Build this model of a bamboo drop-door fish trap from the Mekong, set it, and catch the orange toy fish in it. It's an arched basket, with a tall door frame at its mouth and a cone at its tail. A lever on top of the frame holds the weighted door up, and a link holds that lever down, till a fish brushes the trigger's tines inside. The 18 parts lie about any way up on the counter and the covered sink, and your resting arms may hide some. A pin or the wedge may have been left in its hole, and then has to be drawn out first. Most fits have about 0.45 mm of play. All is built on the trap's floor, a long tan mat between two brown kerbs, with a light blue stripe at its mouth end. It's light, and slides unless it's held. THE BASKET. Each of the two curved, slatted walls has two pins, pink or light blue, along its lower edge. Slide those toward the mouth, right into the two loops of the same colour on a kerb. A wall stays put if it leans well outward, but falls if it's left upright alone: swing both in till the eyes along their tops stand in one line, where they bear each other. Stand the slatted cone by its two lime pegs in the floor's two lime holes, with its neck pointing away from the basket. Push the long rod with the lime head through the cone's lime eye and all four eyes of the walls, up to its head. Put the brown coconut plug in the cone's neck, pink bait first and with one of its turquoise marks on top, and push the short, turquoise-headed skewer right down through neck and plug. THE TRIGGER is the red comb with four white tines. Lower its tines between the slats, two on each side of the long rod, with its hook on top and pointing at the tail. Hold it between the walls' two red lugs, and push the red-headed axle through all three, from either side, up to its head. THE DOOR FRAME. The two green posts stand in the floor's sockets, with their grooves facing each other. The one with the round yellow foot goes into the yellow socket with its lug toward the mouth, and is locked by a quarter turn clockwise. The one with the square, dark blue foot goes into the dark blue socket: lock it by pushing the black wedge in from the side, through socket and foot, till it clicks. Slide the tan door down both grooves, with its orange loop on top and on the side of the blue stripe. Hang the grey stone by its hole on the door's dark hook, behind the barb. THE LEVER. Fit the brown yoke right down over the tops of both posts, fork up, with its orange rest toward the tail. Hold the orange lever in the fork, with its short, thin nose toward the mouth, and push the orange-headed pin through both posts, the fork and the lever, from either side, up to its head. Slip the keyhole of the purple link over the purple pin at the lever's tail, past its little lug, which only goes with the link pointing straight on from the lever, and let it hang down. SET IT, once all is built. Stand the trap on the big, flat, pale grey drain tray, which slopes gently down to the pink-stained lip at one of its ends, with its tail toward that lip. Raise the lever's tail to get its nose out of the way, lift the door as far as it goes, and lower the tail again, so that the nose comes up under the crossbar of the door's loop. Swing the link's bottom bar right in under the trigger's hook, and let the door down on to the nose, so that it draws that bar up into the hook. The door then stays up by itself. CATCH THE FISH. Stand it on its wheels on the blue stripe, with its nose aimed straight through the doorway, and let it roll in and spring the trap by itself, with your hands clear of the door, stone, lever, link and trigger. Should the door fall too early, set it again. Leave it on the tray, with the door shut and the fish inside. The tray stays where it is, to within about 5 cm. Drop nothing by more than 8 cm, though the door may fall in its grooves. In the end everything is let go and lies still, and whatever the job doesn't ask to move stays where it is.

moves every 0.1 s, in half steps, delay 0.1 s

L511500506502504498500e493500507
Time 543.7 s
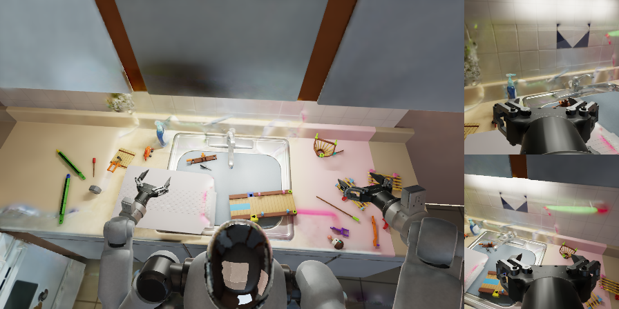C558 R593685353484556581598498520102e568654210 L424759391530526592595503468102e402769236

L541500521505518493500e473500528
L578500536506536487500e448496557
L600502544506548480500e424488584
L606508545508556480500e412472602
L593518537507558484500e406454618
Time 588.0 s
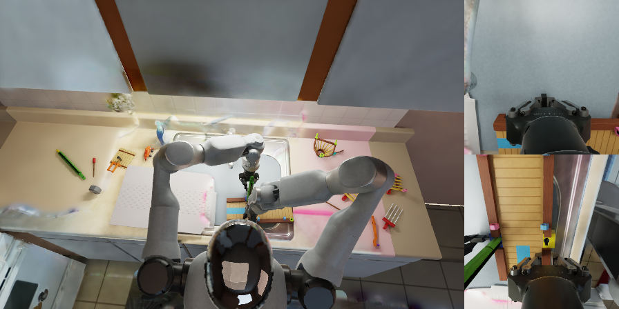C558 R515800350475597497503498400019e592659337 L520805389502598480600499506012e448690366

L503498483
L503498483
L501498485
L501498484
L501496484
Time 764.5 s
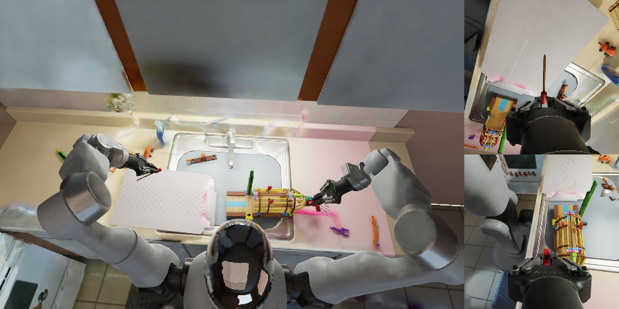C558 R573744350444583492497507600011e600634283 L426748385544586525457496590012e421629299

R478490514498504513490e527518505 L547500479504514497490e488500478
R477492517501502516490e536522505 L545500479504514497490e483502477
R462488526503502524490 L561498476506522497490
R456488527503502526490 L572500470506526497490
R459488528503502526490 L571500468506526497490
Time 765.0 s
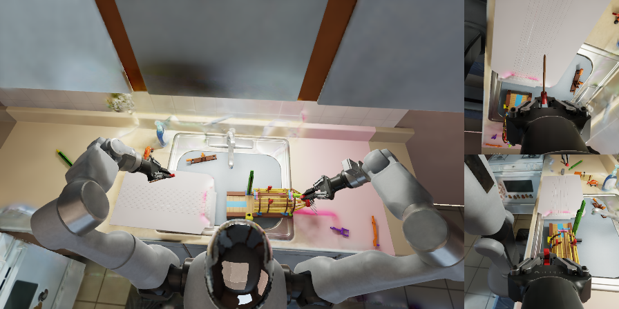C558 R564741355430571494499507600011e608640286 L440748379549585520473493596012e420629294

R457488531503502526490 L571500468506526497490e473506477
R459488530503502526490e550544515 L570500470506526497490e463510476
R457488531505502526490e553550512 L572496472507526495490
R455486531505502528490 L572498470507526497490
R457486529503502528490 L569500469507526497490
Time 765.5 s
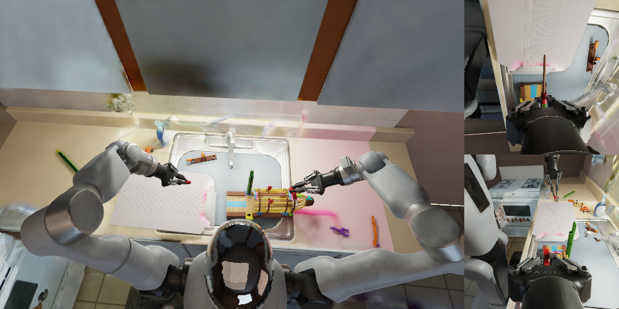C558 R553737361416553497499504600011e619650290 L457748372555582513495488599012e417630291

R461488528503502526490 L567500469507526497490e470512493
R461490528504502524490e538552519 L569500469506526497490e461516497
R461490528504502524490e540556519 L572496470505526495490
R468490524502502522490 L570498470507526497490
R474492521501502518490 L569500469507526497490
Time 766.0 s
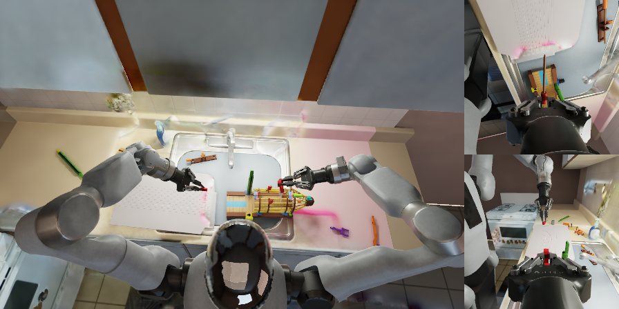C558 R542734367406534499499501600011e627661295 L474747364559580505517482597012e412631291

R475494519503502516490 L567502467506526497490e475514517
R486496513501502508490e521534502 L567502467506528497490e468520524
R497500507e523530492 L572500470507528497490
R501496506 L566502471507526497490
R501500504 L563508470507528497490e491514538
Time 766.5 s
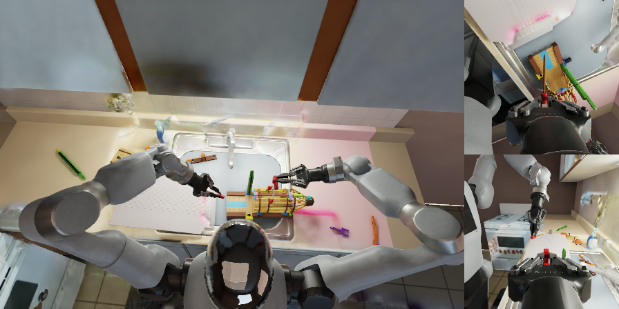C558 R539733370403526500500500600011e631668297 L491748357561579495539475589012e410634297

L563512470507530497490e485520550
R501500504e509516494 L552508476506524497490
Re513518493 L550514476507526497490
L557522477511532494490e502522563
L539518482507522497490e483528550
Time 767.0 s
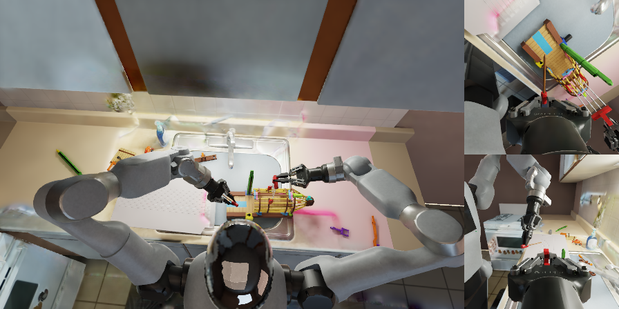C558 R539733370403526501501500600011e632670296 L505751350561578486558468575012e411636308

L542516484507522495490
L553522480511532494490
L562530472511538494490
Re509514494 L564528474511536496490e523534577
Re509514494 L564528474511536496490e521542577
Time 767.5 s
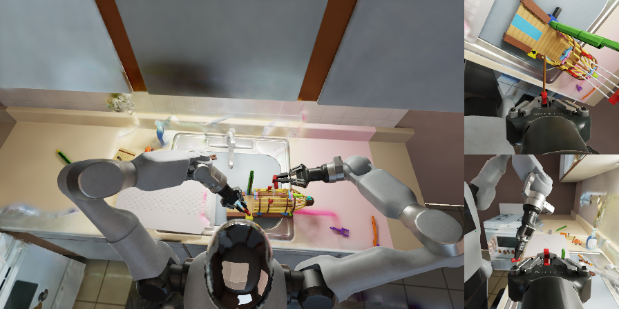C558 R539733370403526501501500600011e633670296 L518758345559577476574460553012e415641323

L564526474511536494490
L540514486507522495490
L540514486507522495490e517532546
L548520483509528494490e523542555
L539516482506522497490
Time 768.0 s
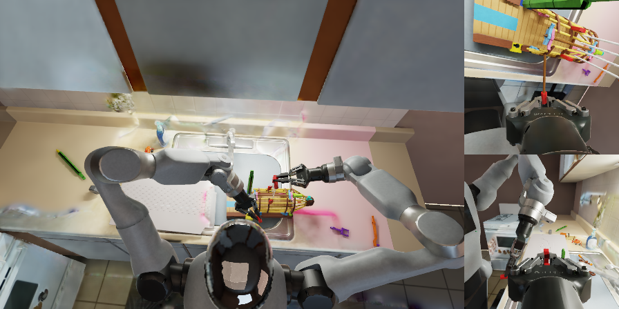C558 R539733370403526501501500600011e634671296 L530764339555578468583453529012e421649337

L533510490506518497490
L533510492506518497490e513534536
L530512488506516497490e505544540
L527508493504512497490
L515504495502508498490
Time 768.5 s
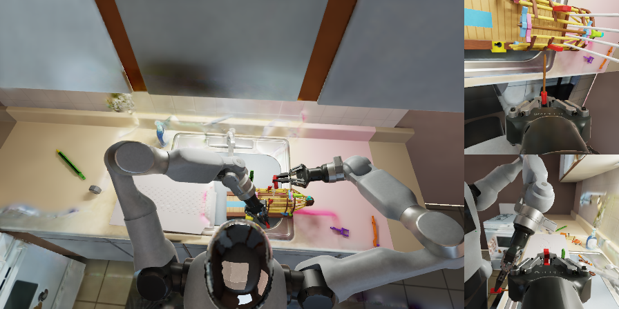C558 R539733370403526501501500600011e634672295 L538768336551578463586450513012e426657347

L512504498504506497490e495528519
Re506510497 L513504495504506497490e490536522
Re506510497 L515502493502508498490
L513502495502508500490
L512504498502506500490
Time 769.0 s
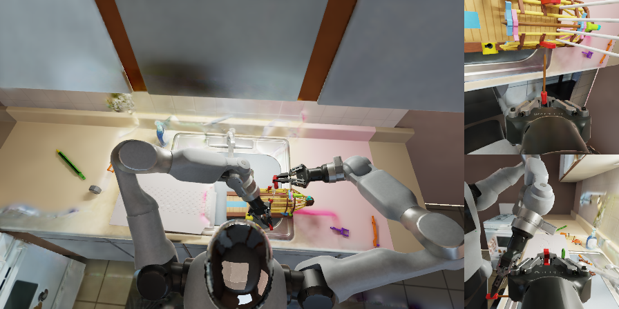C558 R539733370403526501501500600011e634673295 L541769334549578462586449506012e427663351

L511504496502506500490e497532519
L509502496e490536520
L508498499
L503498504
hold
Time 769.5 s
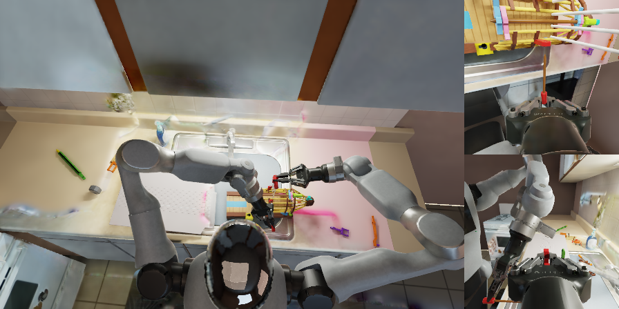C558 R539733370403526501501500600011e634673295 L543770333548579461586449503012e427667354

hold
hold
hold
R502510500 L500500500498502498490
R502520500498502500490 L498500500496504499490
R500536500
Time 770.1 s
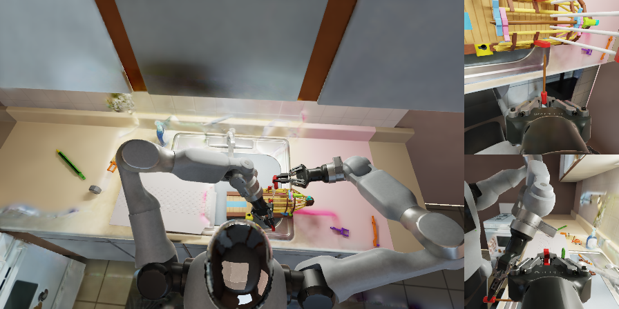C558 R539734370403526501501500600011e634673296 L543770334548578460586448502012e427668354

R500546498 Le490524510
R497552496499498496490 Le486528511
R498550498
R498550498e503518518
R498552498499500496490e507524515
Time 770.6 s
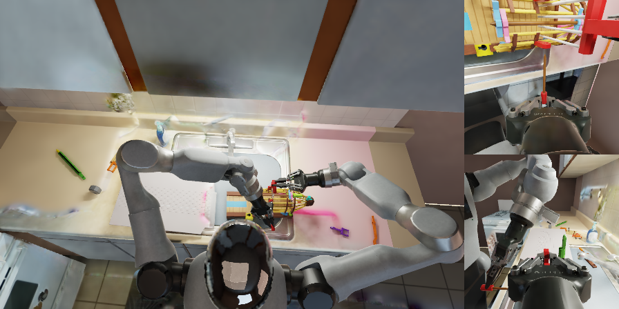C558 R539745370404527501501500600011e634675300 L542770334548578459586448502012e425671356

R498548500 Le489524508
R498542500 Le490526510
R498530498
R498524498500500498490
R496522501e508524500
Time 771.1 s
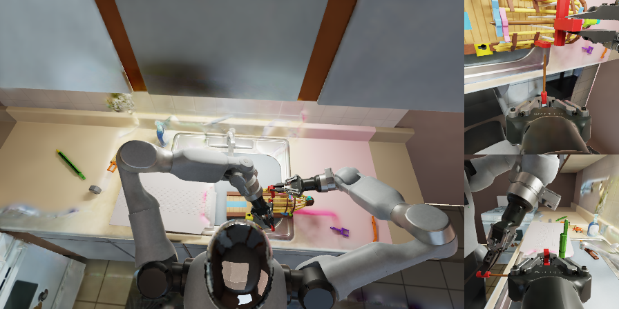C558 R538755370404529501502500600011e635680304 L542770334548577459586448502012e424674357

R496522499e512530498
R496516501 Le493518505
R496514501 Le493520505
R496512501
R498508498e506516497
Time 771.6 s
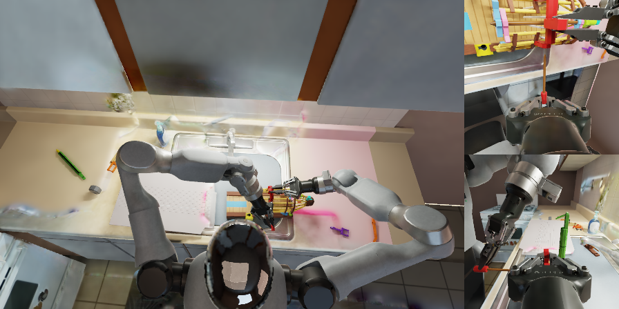C558 R538760370404529502502500600011e636684304 L542770334548578459586448502012e423676357

R498510498e509520494
R496510501
R496510501
R498504500
Le497512505
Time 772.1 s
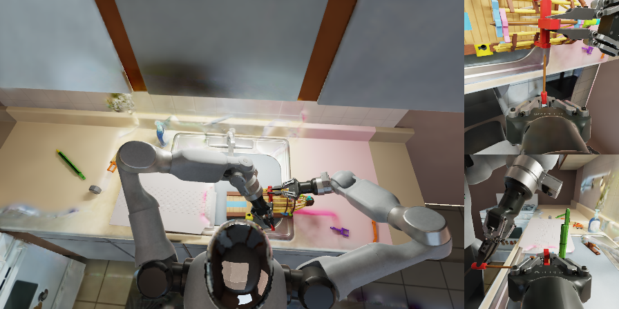C558 R537762370404529502502500600011e637687305 L542770334548578459586448502012e423676357

Le496510503
hold
hold
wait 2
L502500500502500500490
L501500506
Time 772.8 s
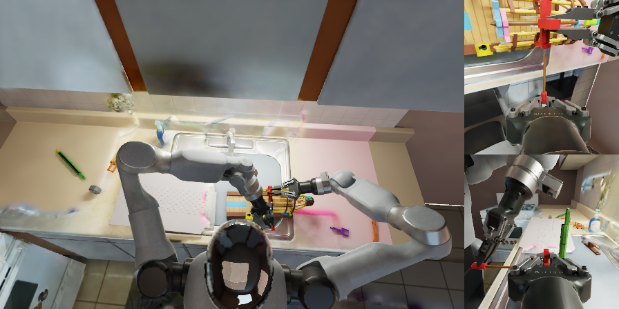C558 R537763370404529501501500600011e637687305 L542770334548578459586448502012e423677358

L500500508
Re508516490 L500500508
R498500500499500496490e508512488 L500502510
R498500500499500492490 L498502513
R498500498501500494490 L498502511
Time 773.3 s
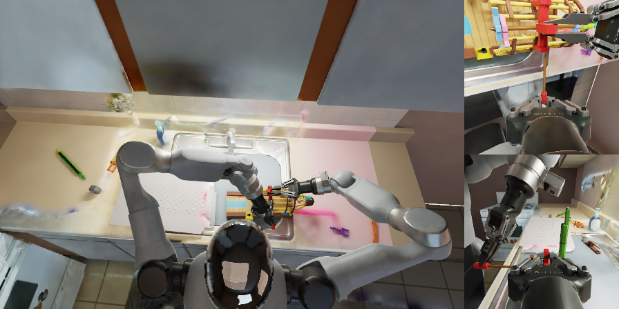C558 R537763370405531501501501600011e638688304 L543770336548578459585448502012e423677358

R498500498501500494490 L500502510
R500502498499500492490 L498502513
R500498500500500492490 L498502511e495514505
R500498500500500500490 L500502510e495516505
R502498500499500506490 L501502514
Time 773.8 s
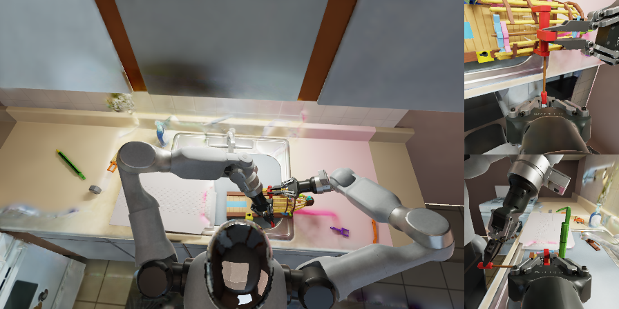C558 R536763370406535501501500600011e637686303 L543769337548578459585448501012e422679358

R504502499500500508490 L501502516
R504502499500500508490 L499502518
R500504500498500500490 L498502513
R498504498499500494490 L500502512
R496502499500500490490e504502489 L500502512
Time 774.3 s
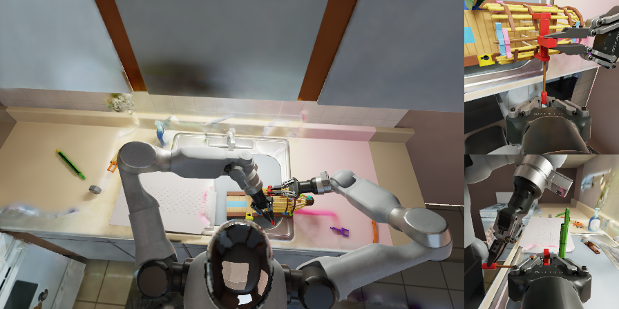C558 R537763371405531502502500600011e638688304 L543769340548578459585448502012e422680359

R497502496500498490490e504500489 L501502514
R499500496499498496490 L499502518e495516505
R501498496500500502490 L500502522e495518505
R502500498499500504490 L501502524
R502502498499500506490 L502502520
